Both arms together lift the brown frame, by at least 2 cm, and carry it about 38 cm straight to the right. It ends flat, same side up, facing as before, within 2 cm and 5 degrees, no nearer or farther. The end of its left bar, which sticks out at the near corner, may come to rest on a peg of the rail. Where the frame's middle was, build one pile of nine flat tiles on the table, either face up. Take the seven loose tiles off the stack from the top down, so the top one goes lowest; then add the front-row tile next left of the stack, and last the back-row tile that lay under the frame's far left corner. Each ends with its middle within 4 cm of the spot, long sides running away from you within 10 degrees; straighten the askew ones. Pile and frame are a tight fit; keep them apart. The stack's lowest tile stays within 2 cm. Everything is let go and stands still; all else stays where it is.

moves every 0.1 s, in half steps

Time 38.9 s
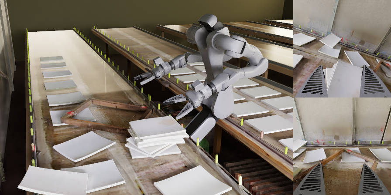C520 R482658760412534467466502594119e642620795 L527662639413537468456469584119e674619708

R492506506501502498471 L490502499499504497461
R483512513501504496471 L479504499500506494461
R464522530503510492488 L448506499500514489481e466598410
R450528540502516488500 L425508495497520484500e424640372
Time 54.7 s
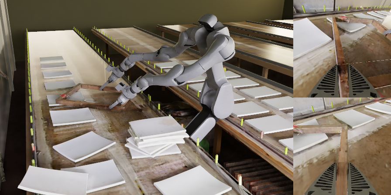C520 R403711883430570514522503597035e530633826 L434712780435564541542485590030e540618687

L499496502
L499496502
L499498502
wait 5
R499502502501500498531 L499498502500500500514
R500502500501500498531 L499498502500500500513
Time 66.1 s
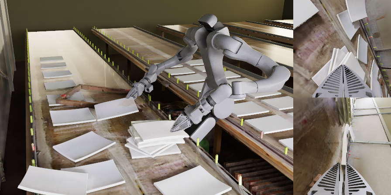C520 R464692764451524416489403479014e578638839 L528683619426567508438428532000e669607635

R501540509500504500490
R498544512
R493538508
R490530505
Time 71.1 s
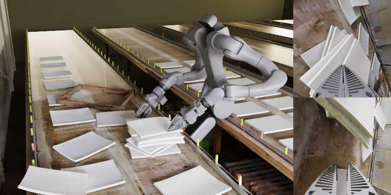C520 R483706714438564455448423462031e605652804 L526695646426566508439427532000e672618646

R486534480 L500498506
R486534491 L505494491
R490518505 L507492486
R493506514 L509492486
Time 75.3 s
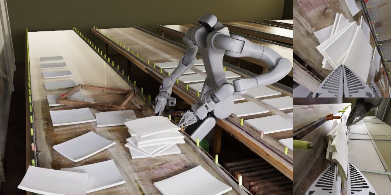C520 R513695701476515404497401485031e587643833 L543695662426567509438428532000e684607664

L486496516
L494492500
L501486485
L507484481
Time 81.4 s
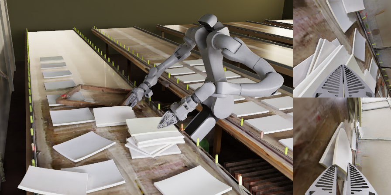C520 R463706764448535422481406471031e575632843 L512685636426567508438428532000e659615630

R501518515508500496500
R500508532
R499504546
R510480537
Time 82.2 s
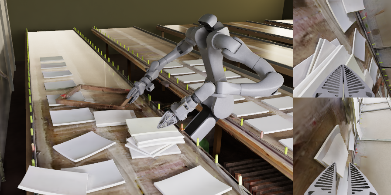C520 R466695768449535422482407469036e579625849 L512685636426567508438428532000e659615630

R574458416497496497500 Le498490493
R579466401494494498500 Le498490493
R579478396493492502500
R580494392495490502500
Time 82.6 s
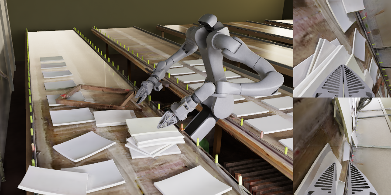C520 R484688745454532417485405472037e590624848 L512685636426567508438428532000e659614629

R576498393492490504500
R570502391492490506500
R564504391492490506500e509534475
R558518395494494504500e507542467
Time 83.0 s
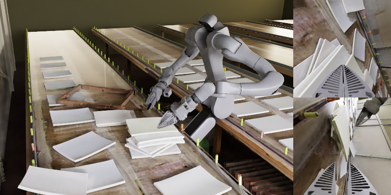C520 R501691722460527412489404475037e594630843 L512685636426567508438428532000e659614629

R555532398494496504500
R540536416
R524536436497500503500
R515530458
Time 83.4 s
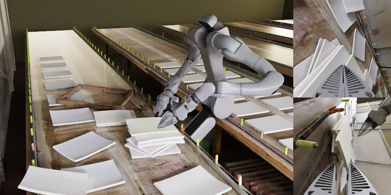C520 R511698706462524411491403478037e597638835 L512685636426567508438428532000e659614629

R505518474
R500508489
R497504497
R498504499
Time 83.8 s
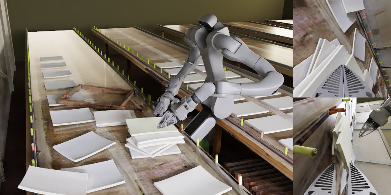C520 R511699703462523411491403478037e597640833 L512685636426567508438428532000e659614629

R500504500
R500506500
R500506500
R500504500
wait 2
R495504490 L505502493
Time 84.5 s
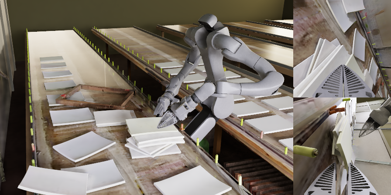C520 R511700703461523411491403478037e597640833 L512685636426567508438428532000e659614629

R491504478 L509504486
R481502464 L524512468
R476500453 L534514452
R477496458 L540520446
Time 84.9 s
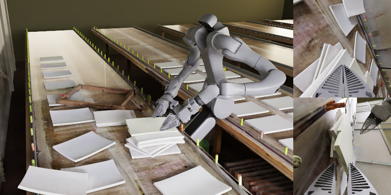C520 R509701696462524411491403478037e595644828 L516686628425566507439428533000e662611630

R480494467 L539522448
R487492483500500500463 L530518464
R493488495500500500463 L520512479
R499482497500500500483 L512506491
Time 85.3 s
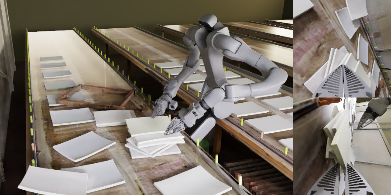C520 R507699692462523411491403478016e594647825 L520688621426567507439428532000e664609631

R499488502502500501484 L505506498
R498482506499500502485 L504504501
R497478508497500501486
R496450511493500502490
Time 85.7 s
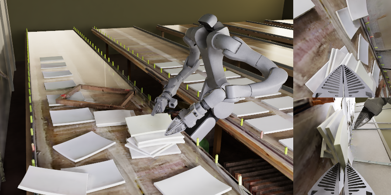C520 R506693692461521410492402480012e594646826 L521688621426567508438428532000e664609631

R495426513488500504490
R487432525490498505489
R475440534490498503490
R454466558495498502490
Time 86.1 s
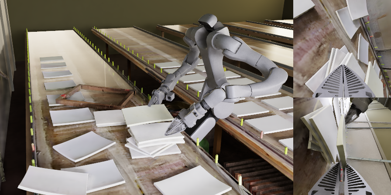C520 R501682697460515410494401486011e593643830 L521688621426567508439428532000e664609631

R439488578
R425504594503498499490
R419504599
R416500600502500501490
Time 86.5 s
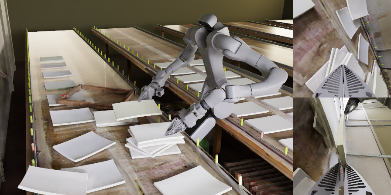C520 R483681718459514410494401487011e582638838 L521689621426567508438428532000e664609631

R412498601
R410504600502498501490
R405508600
R404514600502500501490
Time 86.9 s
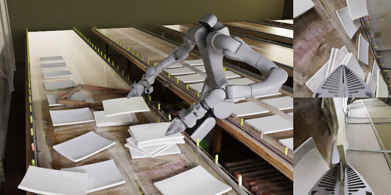C520 R465684739459516410493401486011e568636840 L521689621426567508438428532000e664609631

R407524597
R418522584
R422512570501500503490
R444500546
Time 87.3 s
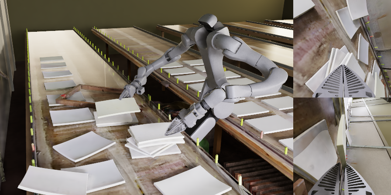C520 R451692755459518411493402484011e554637836 L521689621426567508438428532000e664609631

R460490528
R481490510
R493490502
R501492498
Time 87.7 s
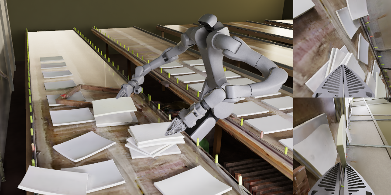C520 R447691757459518411494402483011e550637834 L521689621426567508438428532000e664609631

R503494497
R503492497
R503494499
R501494498
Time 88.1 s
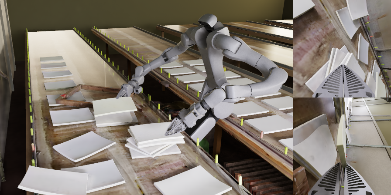C520 R447691757459517410494402484011e550637834 L521689621426567508438428532000e664609631

R501496498
hold
hold
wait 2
R499512504503502499490 L496510505
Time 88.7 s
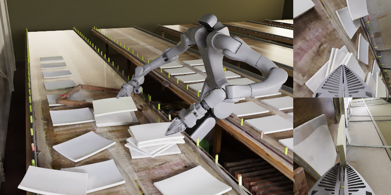C520 R448691757459517410493401484011e550638834 L521689622426567508438428532000e664610631

R499524504 L493518513
R498540506504502499490 L489532519
R496550505 L486544527
R492540504 L485542524
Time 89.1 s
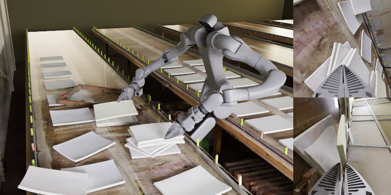C520 R449698758459519411492402482011e549639832 L520697627427567509438429532000e663612631

R491526501 L485538518
R492514499505500498522 L481520529
R494508498510500495522 L478502543
R498504499520500492517 L475494555
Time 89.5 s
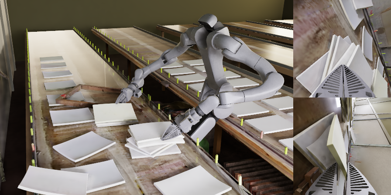C520 R447701758459522412491402480029e548640831 L517702634426567508438428532000e661617632

R506514502527500488500 L474494561
R509520503532498488500 L480492546
R507520505532498486500 L484492528
R502516507527500488500 L492490504
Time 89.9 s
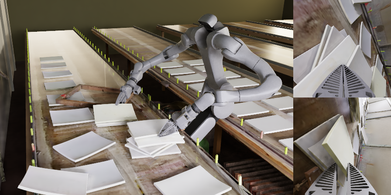C520 R447703757463545419481411460031e551634838 L514702644426567508438428532000e659621634

R499514508524500492500 L500486487
R498512525515500495500 L504486482
R492504540506500500500 L507488487
R497492545 L505494493
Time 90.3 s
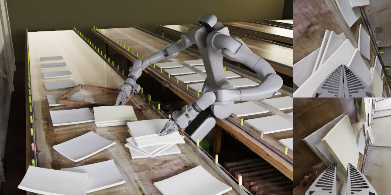C520 R447703761464552422479414453031e550630840 L514699641426567507439428533000e660620633

R500478542 Le502504505
R516470527503500499507 Le502506507
R530466512501500498507
R554484479501498498500e550492520
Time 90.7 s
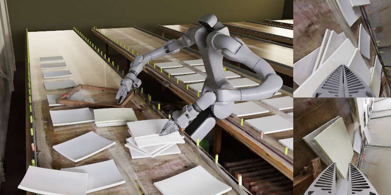C520 R449694764463550422480414454037e554625845 L514699641426567508439428532000e661620634

R572502451501498498500e566508512
R593506422494498500500
R599506412491498501500
R602510409489498502500
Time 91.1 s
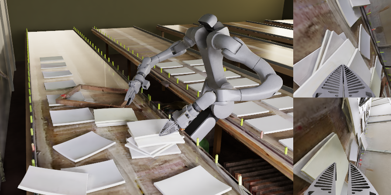C520 R467692747465546418483411458037e568628846 L514699641426567508438428532000e660620634

R596506407485498505500
R595502404483498505500
R593502403482498504500
R591506405483498507500
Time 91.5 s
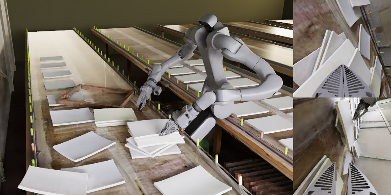C520 R487693727466535413488406467037e582634842 L514699641426567508438428532000e660620634

R588508406483498507500
R584516406486500504500
R579526409490500503500
R559524423492500504500
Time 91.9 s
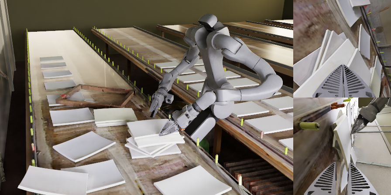C520 R505697710468527409491404474037e592640835 L514699641426567508438428532000e660620634

R543522437494502504500
R525520460
R513514475
R504508489
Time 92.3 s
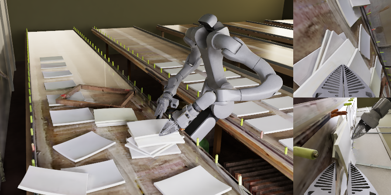C520 R512701701467524409492403477037e597643829 L514699641426567508438428532000e660620634

R497504497
R496504499
R496504499
R496504499
R498504499
hold
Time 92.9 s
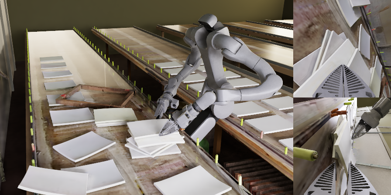C520 R512701700466524409492403477037e597643828 L514699641426567508438428532000e660620634

hold
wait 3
R493500489
R488502479500502500500
R481504464
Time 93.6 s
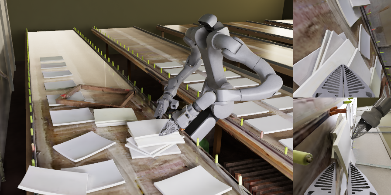C520 R511701698466524409492403477037e597644827 L514699641426567508438428532000e660620634

R478502454500504500500
R476498460
R481498470
R489498483500500500462 L504496489
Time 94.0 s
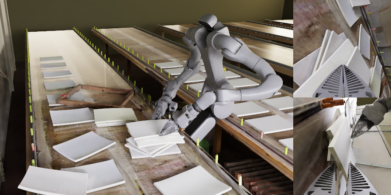C520 R508701690465524410492403478037e595649821 L514699641426567508438428532000e660620634

R496498494500500500462 L505492479
R500498500500500500483 L514488454
R502498501501500498485 L519480433
R501488503500500500485 L522482425
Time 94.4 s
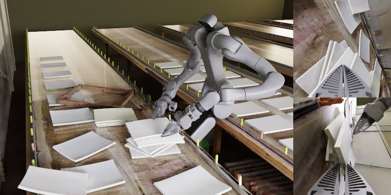C520 R507700689464523410492403478015e595649820 L516695630426567507439428532000e662616632

R501480503497500501486 L523482428
R497458508493500502490 L517488446
R494434511490500503490 L511496470
R489434519490498503488 L504498489
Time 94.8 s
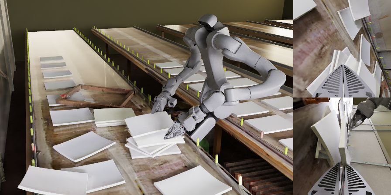C520 R505690691463517409494402484012e595648823 L520693618426567507438428532000e662611630

R486440527490498503489
R468464548495498502489
R454484564499500502490
R436500581
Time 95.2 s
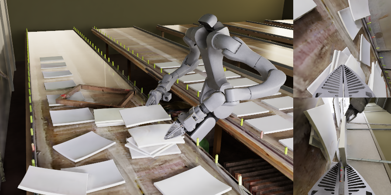C520 R497683699462513409496401487012e592646827 L520692618426567508438428532000e662611630

R428504589503500499490
R422504596
R421500593503500499490
R418500594
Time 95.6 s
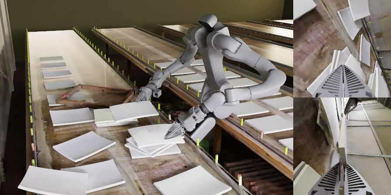C520 R479684721460515409494401487012e580642835 L520692618426567508438428532000e662611630

R418500594502500501490
R416502596
R413502597502502501490
R409502595
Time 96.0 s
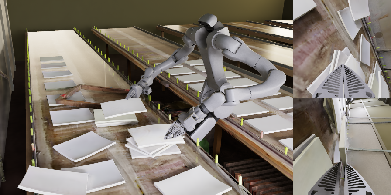C520 R462686740459516410493401486012e568640837 L520692618426567508438428532000e662611630

R413504590
R427504576504500501490
R433496564
R458496542
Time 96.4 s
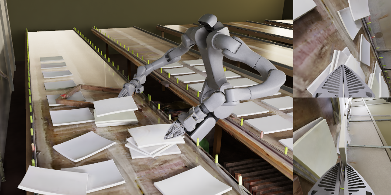C520 R449689755458517411493401484012e555639835 L520692618426567508438428532000e662611630

R469492527
R485490512
R495492502
R502494501
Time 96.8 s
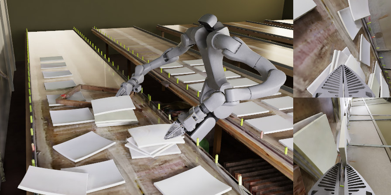C520 R446688757458517411494401484012e551638834 L520692618426567508438428532000e662611630

R502496501
R502496501
R504496499
hold
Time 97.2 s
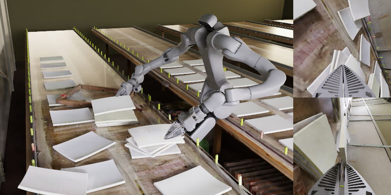C520 R447688757459517411494401484012e551638834 L520692618426567508438428532000e662611630

hold
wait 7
R501508504 L498508506
R502514507 L497518514
R505534515501504498490 L493536521
